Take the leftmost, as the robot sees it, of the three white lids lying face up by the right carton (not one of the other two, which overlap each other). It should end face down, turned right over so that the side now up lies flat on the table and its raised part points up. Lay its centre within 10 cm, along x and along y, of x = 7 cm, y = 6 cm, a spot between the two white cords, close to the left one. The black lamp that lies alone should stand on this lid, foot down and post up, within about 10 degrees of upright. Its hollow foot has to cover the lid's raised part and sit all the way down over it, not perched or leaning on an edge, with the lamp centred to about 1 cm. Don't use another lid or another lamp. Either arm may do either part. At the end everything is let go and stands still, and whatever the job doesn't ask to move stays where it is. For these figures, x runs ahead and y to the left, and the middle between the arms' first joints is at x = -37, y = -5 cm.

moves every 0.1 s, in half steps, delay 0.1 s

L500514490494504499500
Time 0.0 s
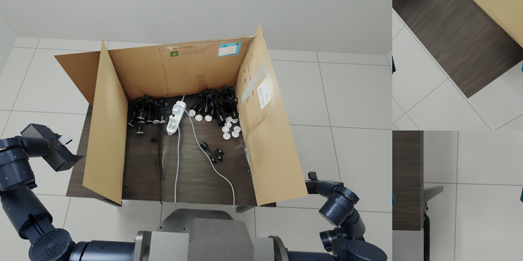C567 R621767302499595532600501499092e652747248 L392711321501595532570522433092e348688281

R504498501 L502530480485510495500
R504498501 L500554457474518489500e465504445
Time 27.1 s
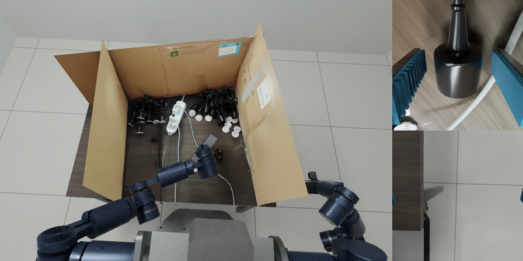C567 R621767302499595532600501499092e652747248 L517801356507591541439536430044e454730286

L500504502
hold
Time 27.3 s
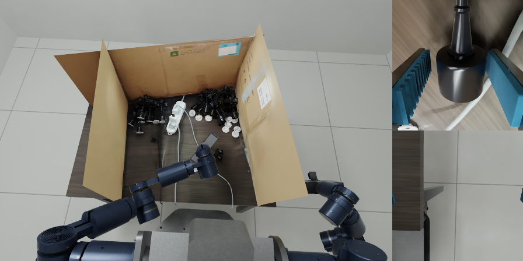C567 R621767302499595532600501499092e652747248 L517801356507591541439536430040e454730286

L500502500500500500481
L500500500500500500481
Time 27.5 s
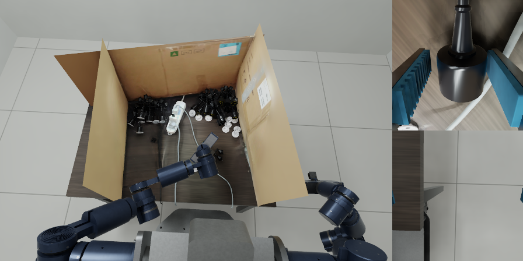C567 R621767302499595532600501499092e652747248 L517801357507591541439537430036e454730286

L500500500500500500490
L502500500500500500490
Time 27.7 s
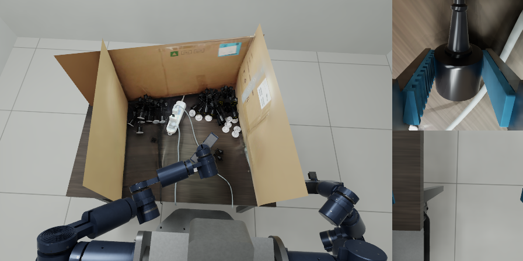C567 R621767302499595532600501499092e652747248 L517802357507591541439536430031e454730286

L500500500500500500490
hold
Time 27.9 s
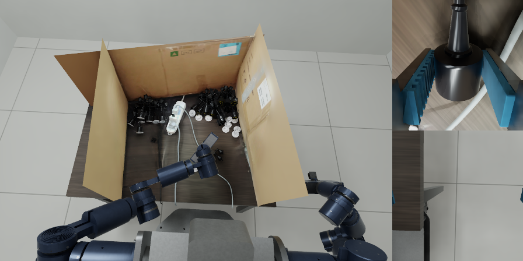C567 R621767302499595532600501499092e652747248 L517802357507591541439536430031e454730286

hold
hold
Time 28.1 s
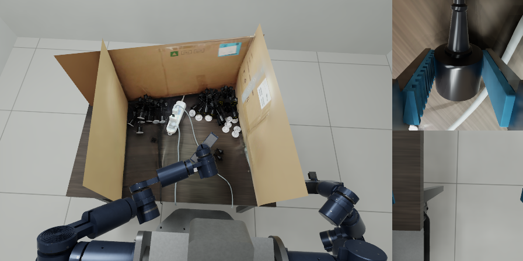C567 R621767302499595532600501499092e652747248 L517801357507591541439536430031e454730286

hold
hold
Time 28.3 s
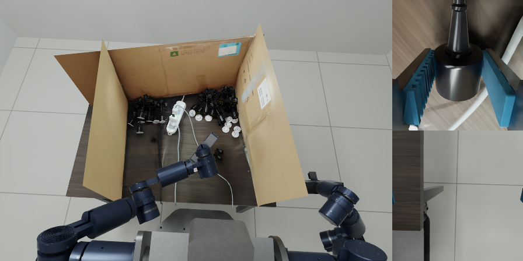C567 R621767302499595532600501499092e652747248 L517801357507591541439536430031e454730286

L503484496499500496490
L505468495497500491490
L500458488504480478490
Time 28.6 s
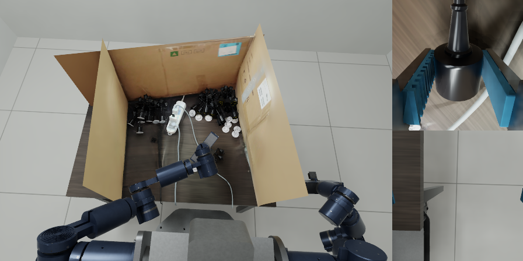C567 R621767302499595532600501499092e652747248 L518799356510591541440538430031e452731286

L497454481510462465490
L488474477513448464490
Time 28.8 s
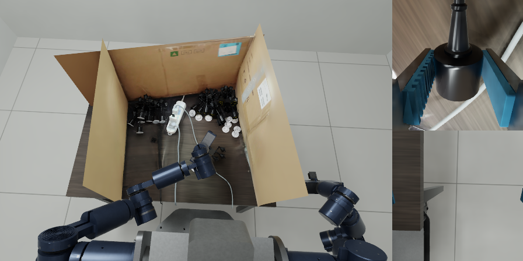C567 R621767302499595532600501499092e652747248 L518794355515589544453545424031e449736283

L484490477515438462490
L484496477517436464490
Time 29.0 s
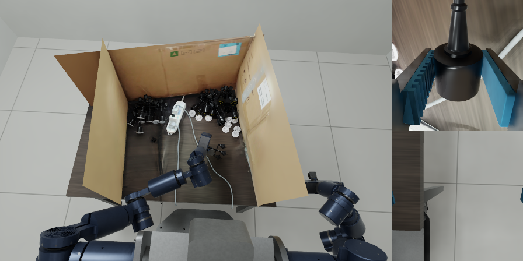C567 R621767302499595532600501499092e652747248 L516791353517584552478555419031e447744276

L488494475517436464490
L486492475517434462490
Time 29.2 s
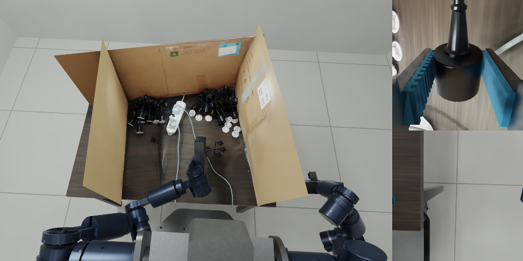C567 R621767302499595532600501499092e652747248 L514790350514578561507561421031e447749268

L486490477517436462490
L485492473518440459490
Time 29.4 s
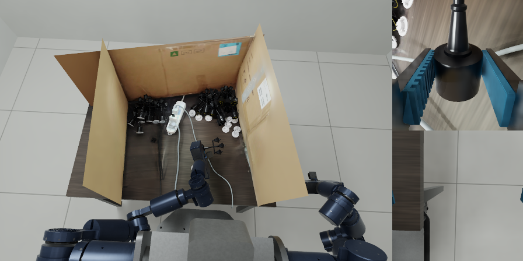C567 R621767302499595532600501499092e652747248 L513789348508572569537563431031e449752260

L485492469520442455490
L484498463523456449490e482528419
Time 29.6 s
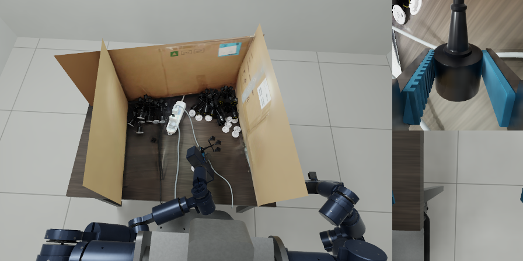C567 R621767302499595532600501499092e652747248 L511788345503565576562558448031e450753253

L483500458526470444490e453538410
L482506456529480442490
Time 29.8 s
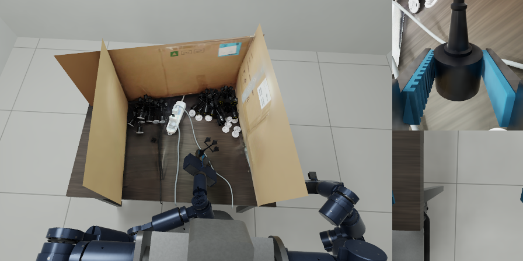C567 R621767302499595532600501499092e652747248 L510787341504556583580547464031e447756245

L481506458530486447490
L479508460530490448490e436522440
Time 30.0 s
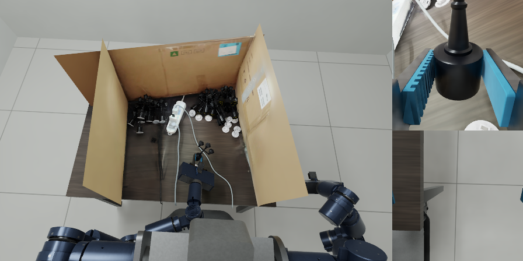C567 R621767302499595532600501499092e652747248 L507788337508545589592531476031e440760237

L481504460532490449490e450512448
L486520465525490462490
